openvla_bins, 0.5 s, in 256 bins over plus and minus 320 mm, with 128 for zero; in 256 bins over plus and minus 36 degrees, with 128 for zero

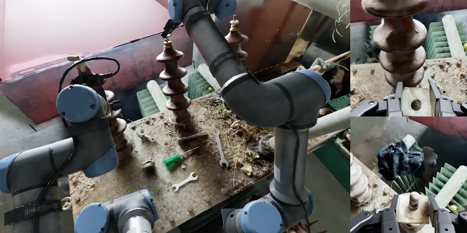R -39 -369 826, -58 42 69, 41 -59 70, 39. L -255 -20 667, -20 2 98, 94 -28 20, 36. Camera 903, -2 -63 -78

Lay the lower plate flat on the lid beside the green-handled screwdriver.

127 123 125 128 131 130 0 128 128 128 128 128 128 0
